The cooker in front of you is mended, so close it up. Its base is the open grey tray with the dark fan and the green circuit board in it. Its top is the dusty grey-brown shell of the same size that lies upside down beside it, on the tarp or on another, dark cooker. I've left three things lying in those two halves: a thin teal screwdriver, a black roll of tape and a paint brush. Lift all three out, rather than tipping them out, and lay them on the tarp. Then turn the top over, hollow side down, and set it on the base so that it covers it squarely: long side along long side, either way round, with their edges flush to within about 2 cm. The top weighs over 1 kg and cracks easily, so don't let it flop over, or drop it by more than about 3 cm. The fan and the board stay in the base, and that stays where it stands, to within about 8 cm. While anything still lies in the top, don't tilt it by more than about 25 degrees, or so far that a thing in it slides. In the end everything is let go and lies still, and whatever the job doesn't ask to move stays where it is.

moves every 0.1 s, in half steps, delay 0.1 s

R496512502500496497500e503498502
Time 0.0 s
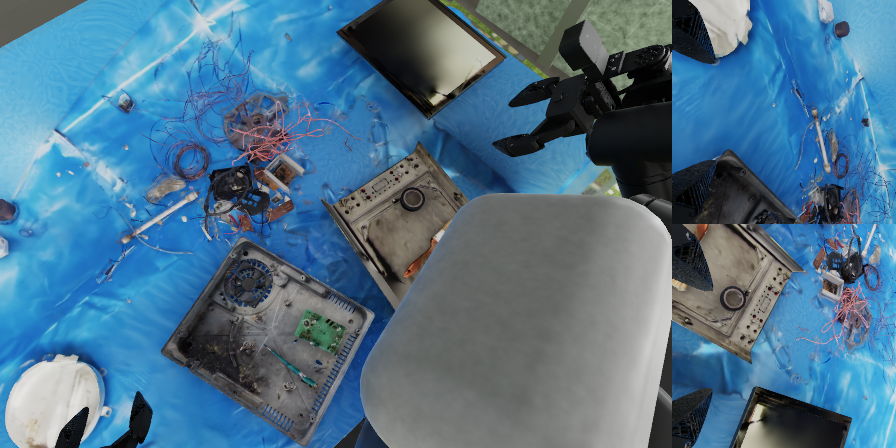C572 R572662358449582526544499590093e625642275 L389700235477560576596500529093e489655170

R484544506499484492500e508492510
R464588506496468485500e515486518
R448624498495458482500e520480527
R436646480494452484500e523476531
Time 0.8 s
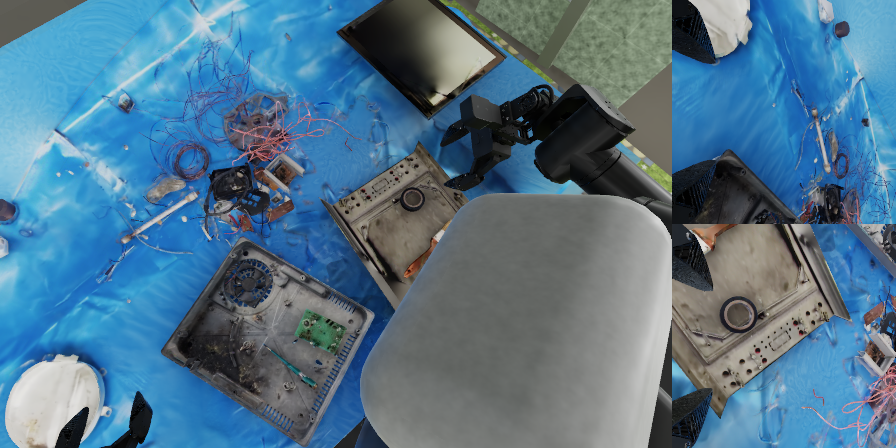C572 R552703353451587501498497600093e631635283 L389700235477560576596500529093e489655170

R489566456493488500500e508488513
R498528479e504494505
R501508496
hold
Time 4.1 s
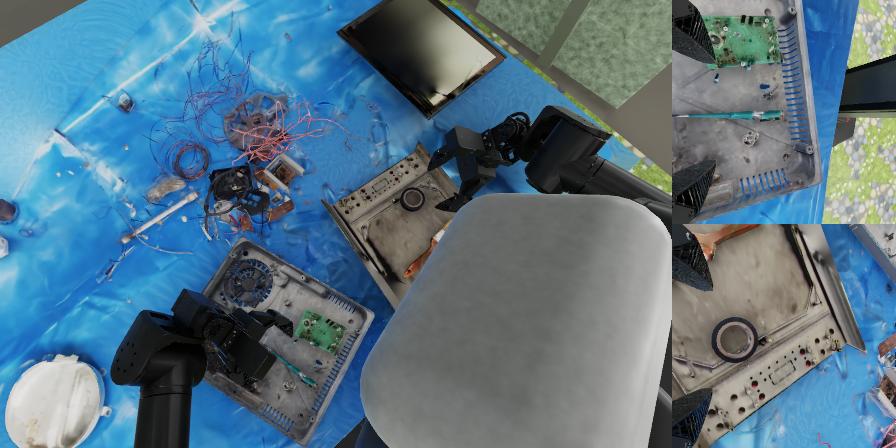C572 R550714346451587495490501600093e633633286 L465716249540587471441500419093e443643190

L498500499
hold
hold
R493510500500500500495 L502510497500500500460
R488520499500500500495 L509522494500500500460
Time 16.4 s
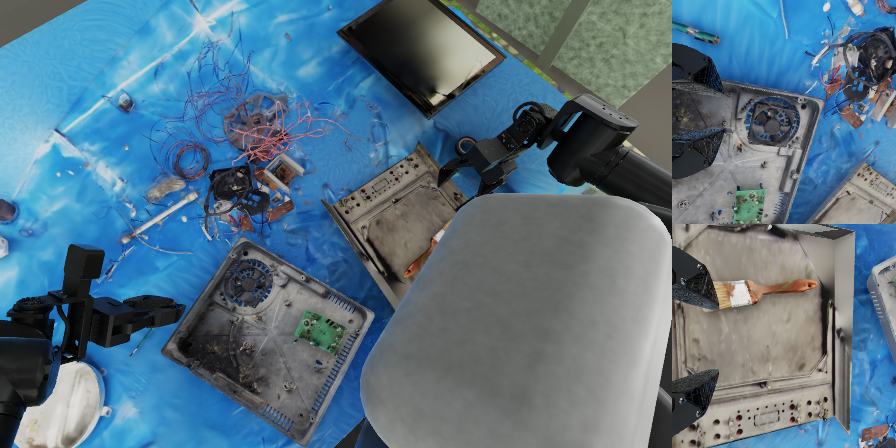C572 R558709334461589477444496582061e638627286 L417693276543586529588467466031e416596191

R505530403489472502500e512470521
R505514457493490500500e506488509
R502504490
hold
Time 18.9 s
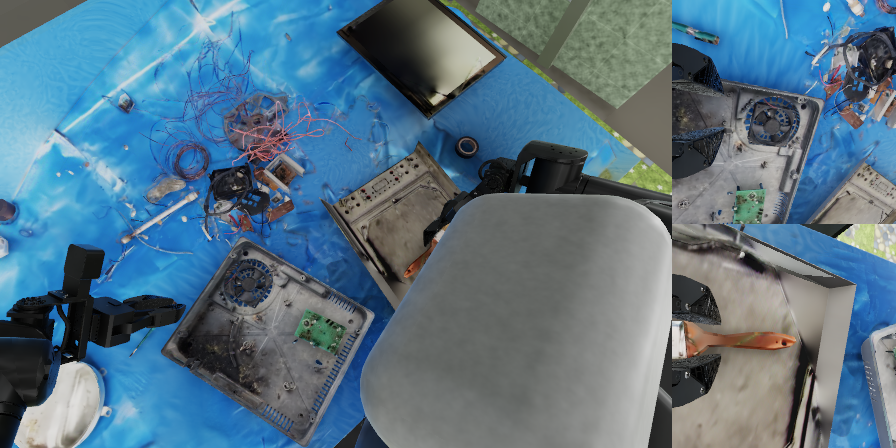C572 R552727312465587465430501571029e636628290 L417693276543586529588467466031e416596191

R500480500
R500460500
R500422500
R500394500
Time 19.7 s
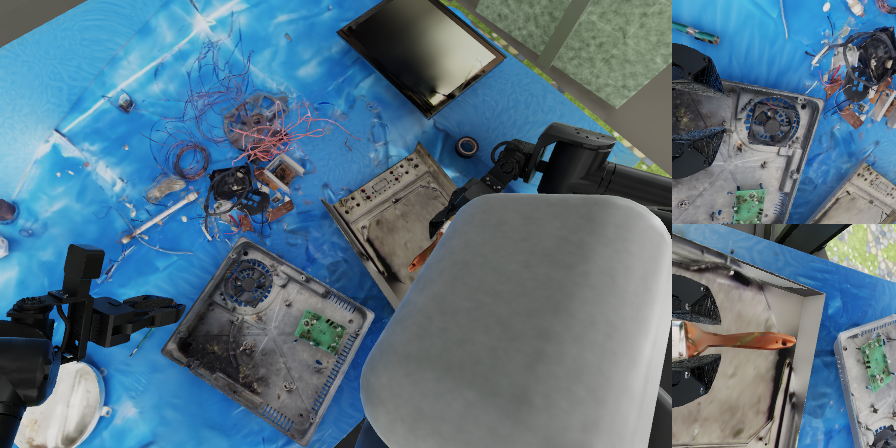C572 R552710312465587465430500571029e641621289 L417693276543586529588467466031e416596191

hold
R505502513501506498490e500500500
R515512555502518497490e497502505
R529520611503536495490e491508513
R549522667506554492490e488510521
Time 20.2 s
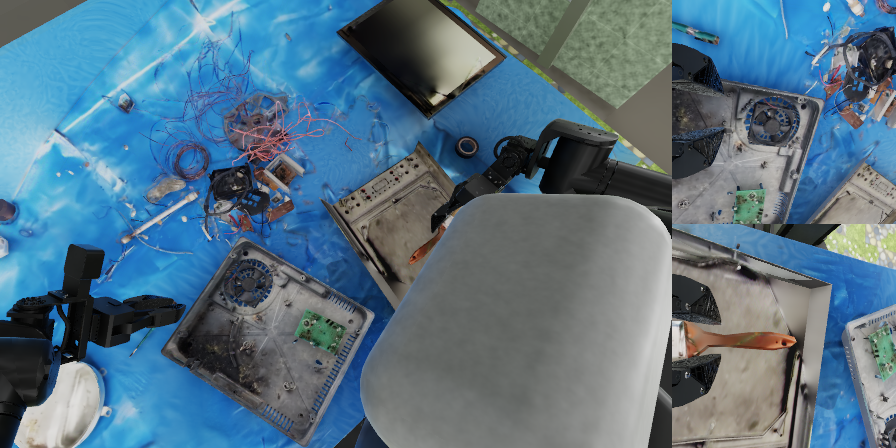C572 R554712319463587468436501577029e640622290 L417693276543586529588467466031e416596191

R568516702507566493490e484512526
R590508720508574496490e482510529
R611496722508580499490e481510531
R625486705506584502490e481508531
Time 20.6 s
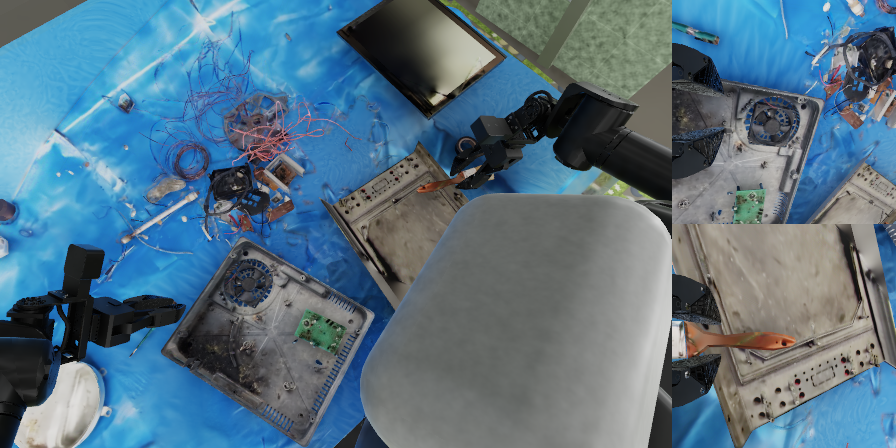C572 R570715359457590491480500598029e637624295 L417693276543586529588467466031e416596191

R629478678505580506490e482506529
R626478645504572508490e483504527
R611480610501564508490e486502524
R584484576499548509490e489502519
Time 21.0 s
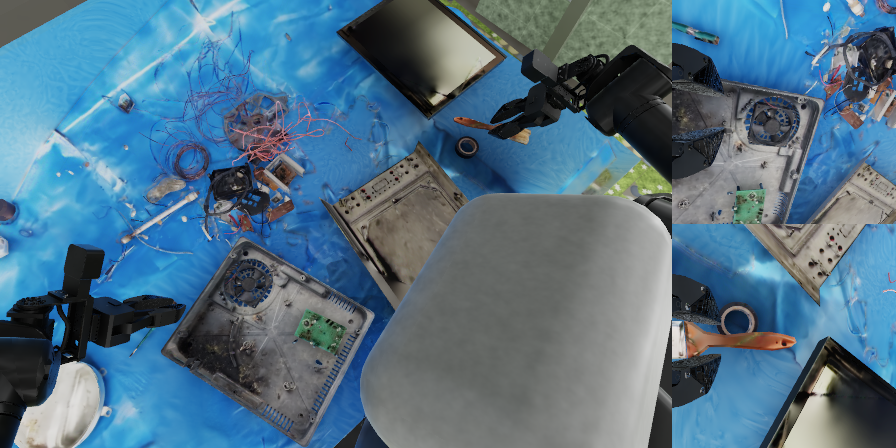C572 R596712392456588517535499594029e634625300 L417693276543586529588467466031e416596191

R549488544501528506490e494500513
R518494520500512503490e497500505
R504498505
hold
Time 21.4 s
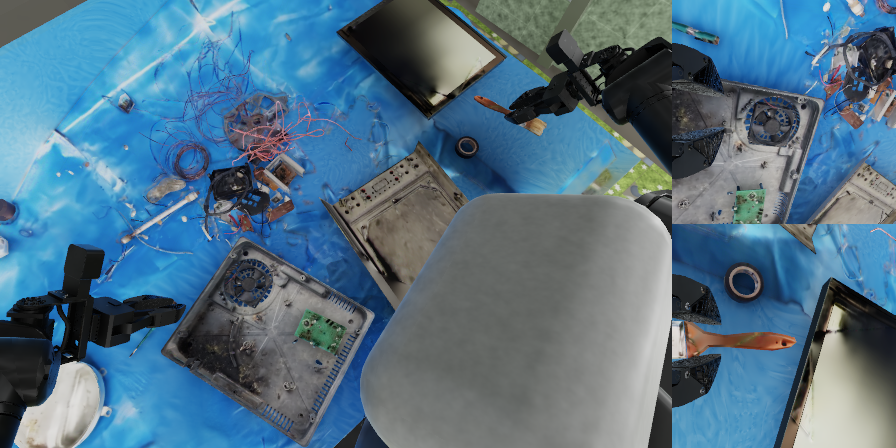C572 R605710399457587525551501586029e633625302 L417693276543586529588467466031e416596191

hold
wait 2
R499510502
R499522502
R500530500
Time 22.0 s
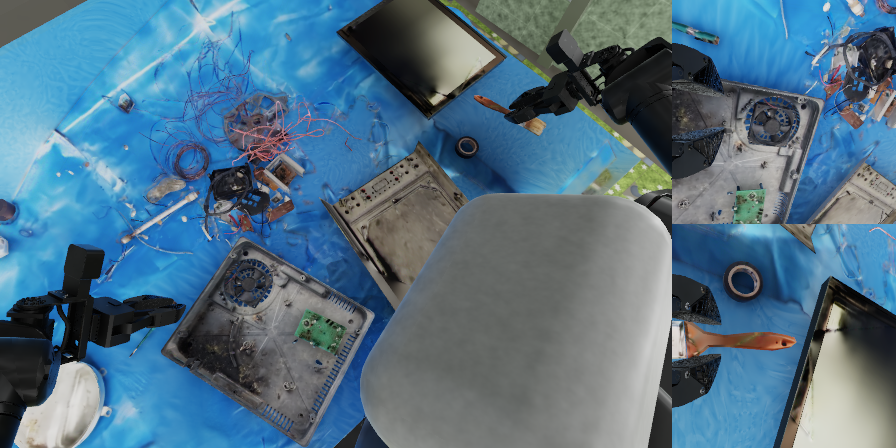C572 R605711400457587525551501586029e632625303 L417693276543586529588467466031e416596191

R500534497
R500534497
R500532497
R500524500
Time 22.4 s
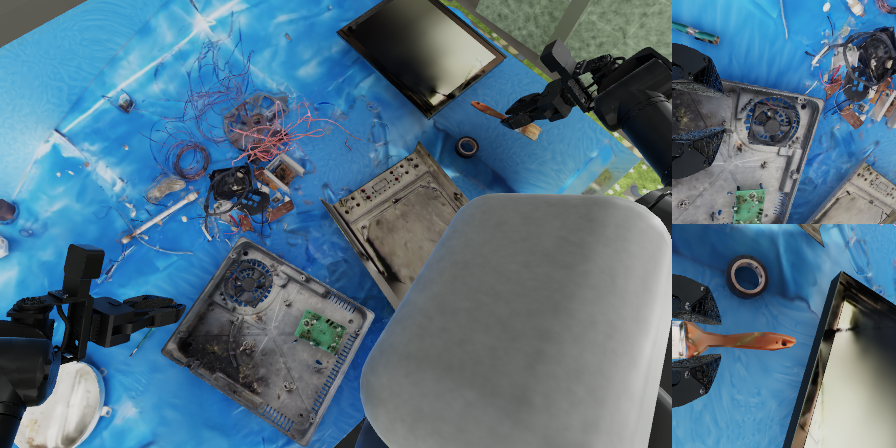C572 R605717400457587525551501586029e630627304 L417693276543586529588467466031e416596191

R500524500
R498528499
R498532499
R498532499
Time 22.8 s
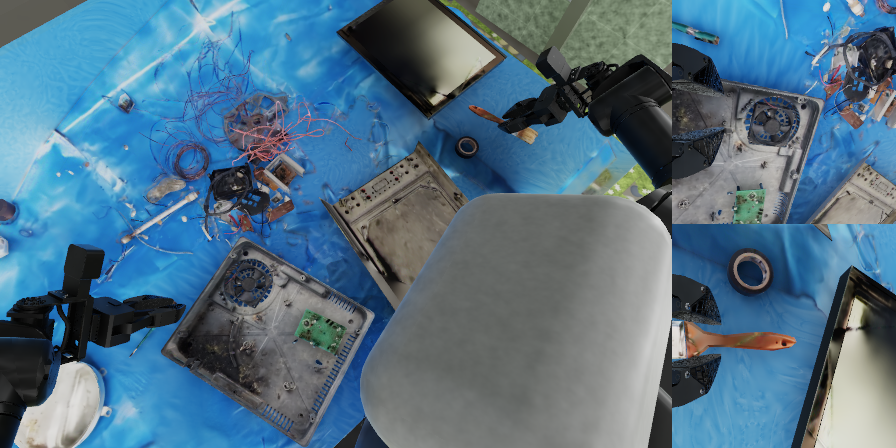C572 R605722400457587525551501586029e627629305 L417693276543586529588467466031e416596191

R498532499
R498532499
R498524499
R498520499
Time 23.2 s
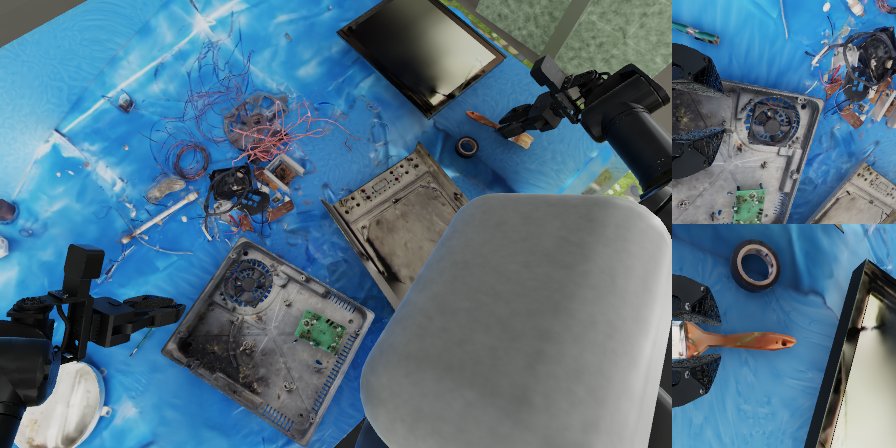C572 R605728400457587525551501586029e624631307 L417693276543586529588467466031e416596191

R498522499
R498516499500500500527
R498508499500500500527
R499502502501500498524
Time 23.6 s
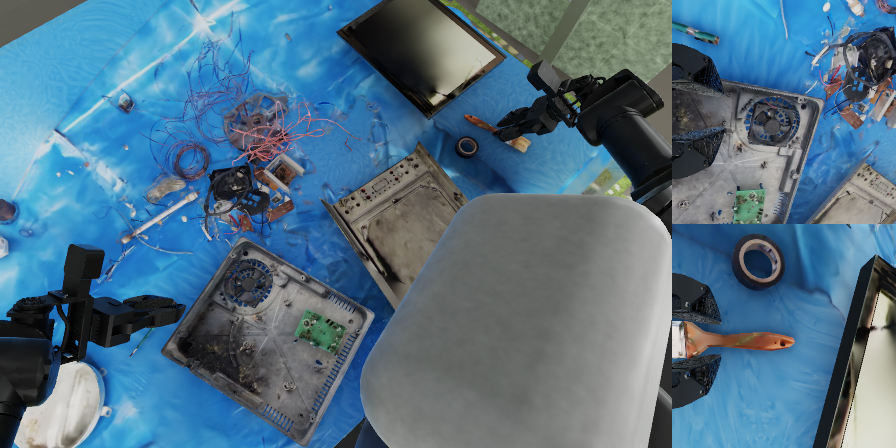C572 R605731400457587525551501586038e622632309 L417693276543586529588467466031e416596191

R500502500500500500510
hold
R500504497
hold
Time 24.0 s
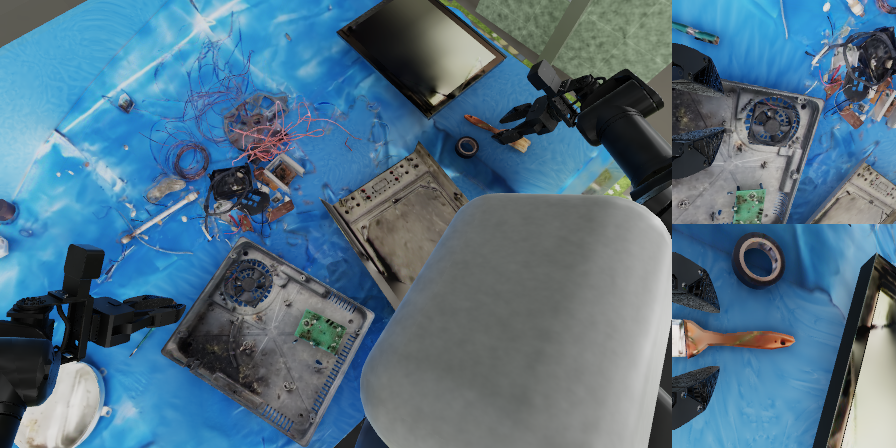C572 R605731400457587525551501586054e622632309 L417693276543586529588467466031e416596191

hold
R500478500
R500456500
R503426502
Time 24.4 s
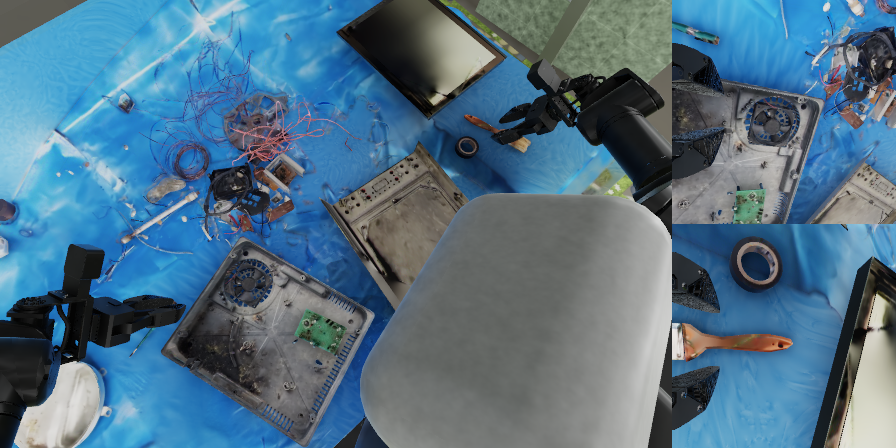C572 R604729399457587525551501586054e623631307 L417693276543586529588467466031e416596191

R504412501
R494398481487500501500
R484394460471502504500
R488430479482500502500
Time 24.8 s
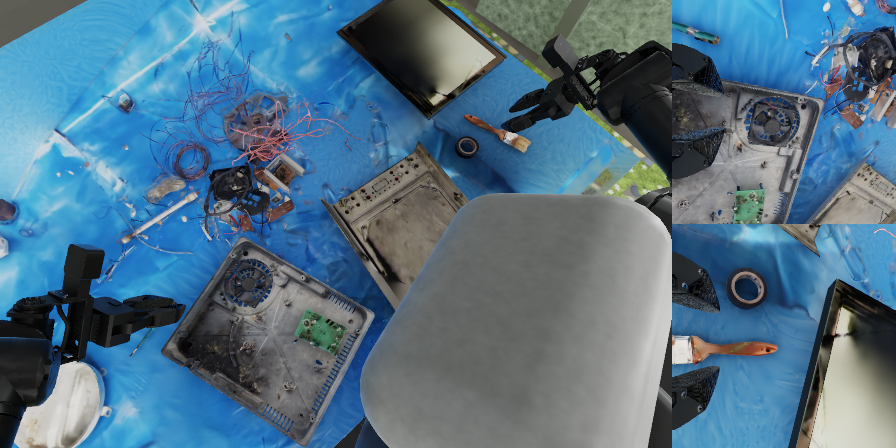C572 R603711396456588518552509585054e631625304 L417693276543586529588467466031e416596191

R497476500
R503502495
hold
hold
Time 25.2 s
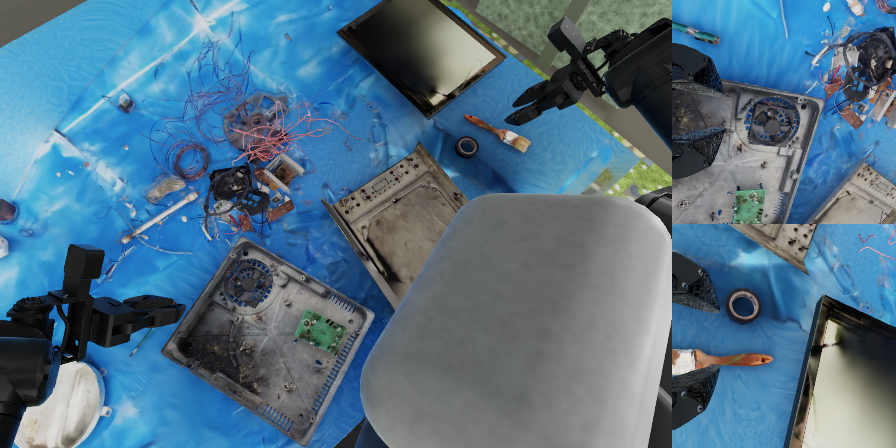C572 R602705395456589514552513584054e633621305 L417693276543586529588467466031e416596191

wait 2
R495502497e499500502
R482508490495498504500e497502505
R468518480488496506500e489504512
R453526469484494508500e485504518
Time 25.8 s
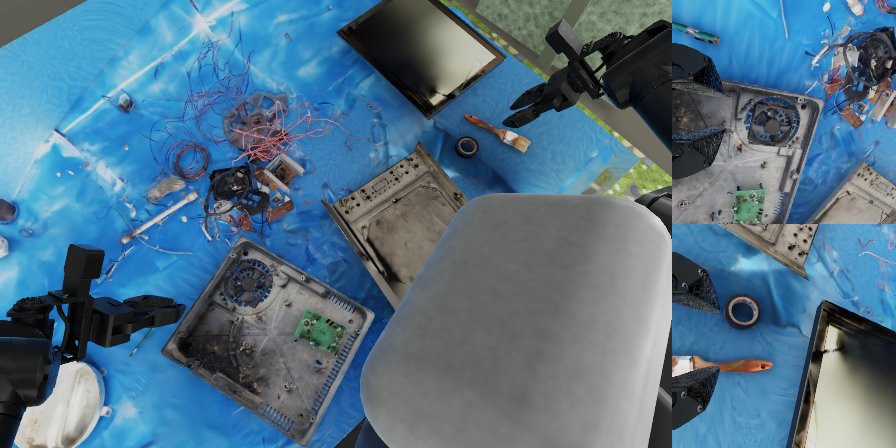C572 R600707393454588511551517584054e633621306 L417693276543586529588467466031e416596191

R441530459480494508500e482504522
R435534447475492507500e479504527
R431530442471492509500e477502530
R434528437470492508500e473500532
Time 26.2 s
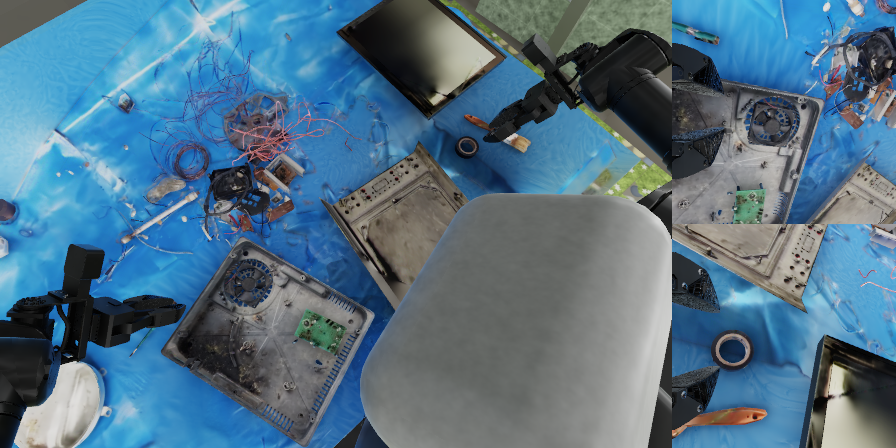C572 R588713383448585494546533582054e629622310 L417693276543586529588467466031e416596191

R441524434468492507500e471498534
R448518432467494506500e471496534
R460512435467494501500e471492534
R470506438467496499500e473490535
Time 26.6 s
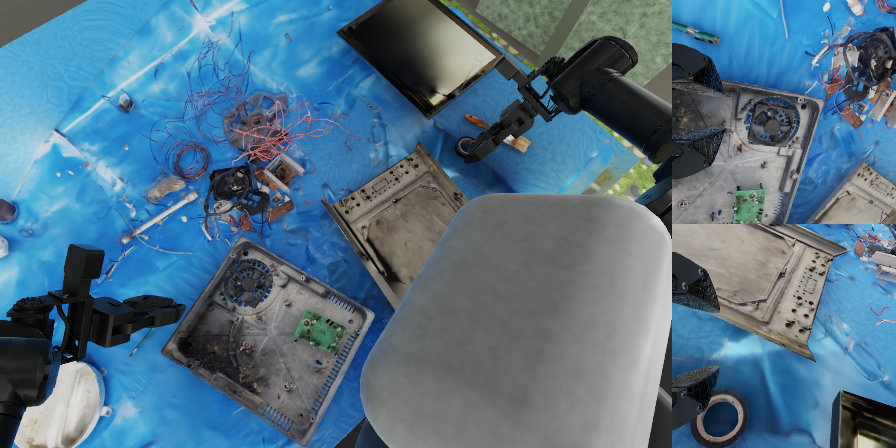C572 R576717368444578472540555574054e624622317 L417693276543586529588467466031e416596191

R483500444467498499500e474486533
R496496451471500497500e477484530
R507492459473502493500e480482528
R514486466473504493500e482482526
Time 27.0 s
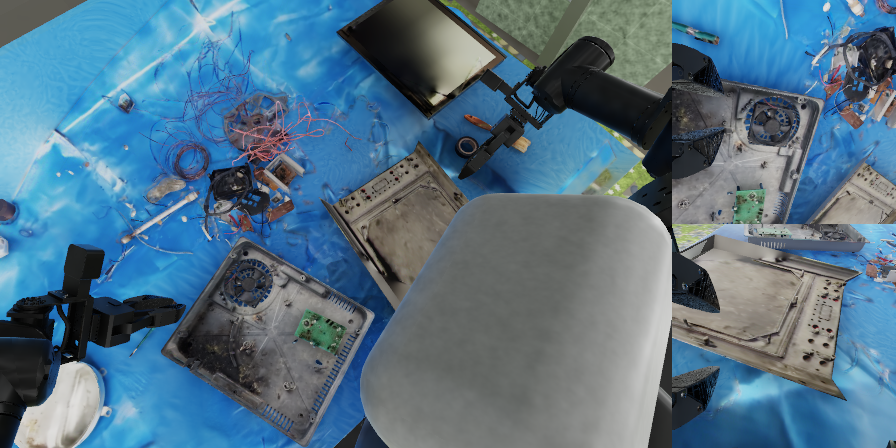C572 R572716356445569454540570559054e619619323 L417693276543586529588467466031e416596191

R520484475476506493500e483482525
R523482484480508491500e488482521
R527482490482508490500e490482518
R525482493486508492500e492482514
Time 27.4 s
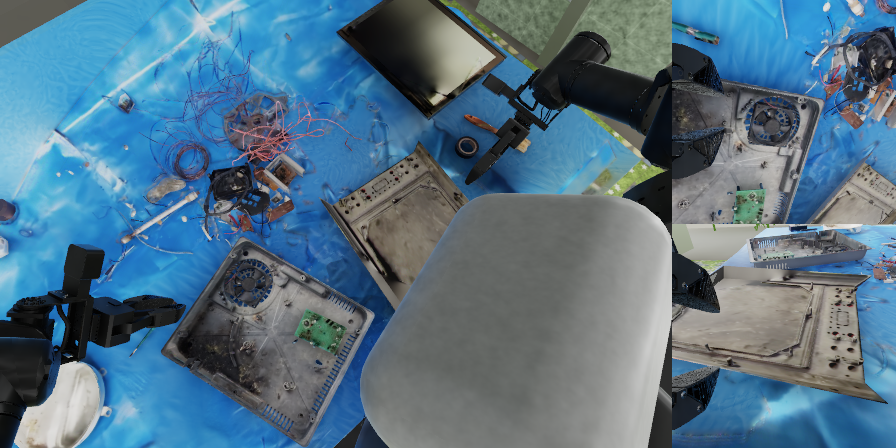C572 R575713350445563445546578544054e616616327 L417693276543586529588467466031e416596191

R524484497487508494500e495484511
R522486501492508494500e496488509
R518490503495506494500e499490504
R513494502e499494504
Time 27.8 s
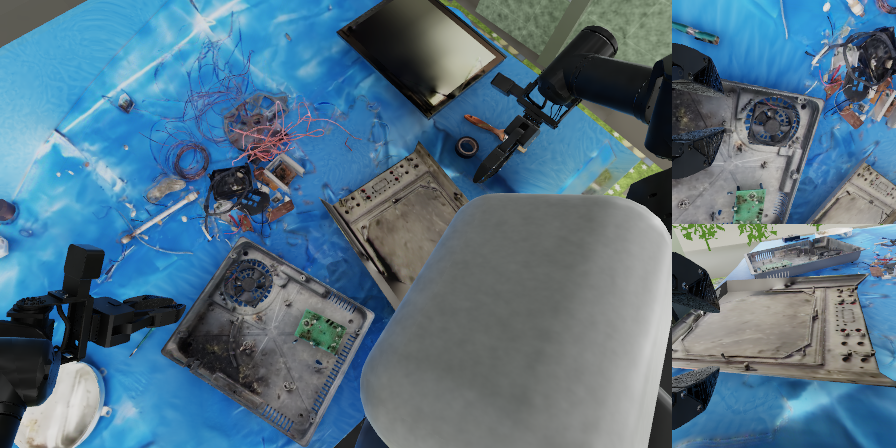C572 R579709349444560443551579534054e615613329 L417693276543586529588467466031e416596191

R503498502e499498502
R503500502
hold
hold
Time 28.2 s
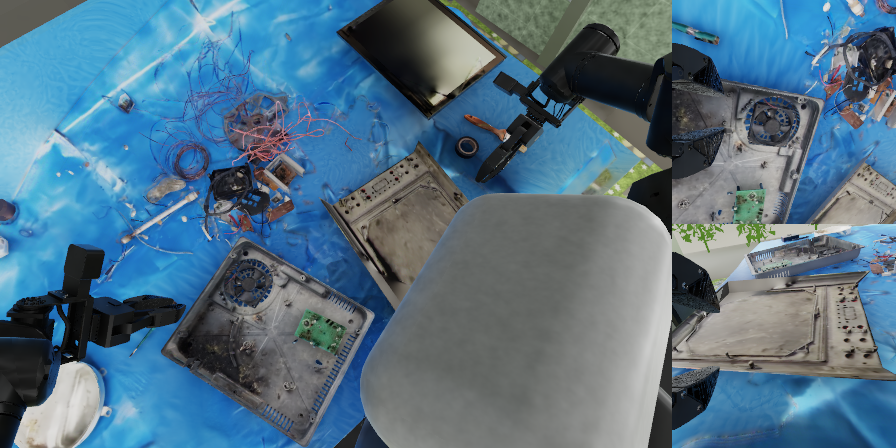C572 R580709349444560443552579533054e615612330 L417693276543586529588467466031e416596191

hold
L504502505e500502503
L513506516501496498500e500506510
L525514530501490496500e500510517
L540522540501486491500e500518527
L553526550499484487500e503524534
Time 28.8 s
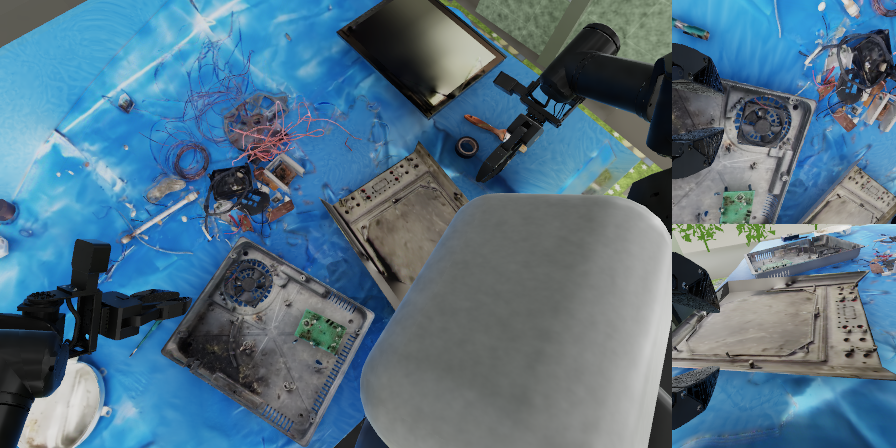C572 R580709349445561443552579533054e615612330 L420695280543585532589466471031e416597193

L567532554498482486500e506530541
L581534559496480485500e509536546
L593538556493478483500e513540548
L604538554489476478500e518544551
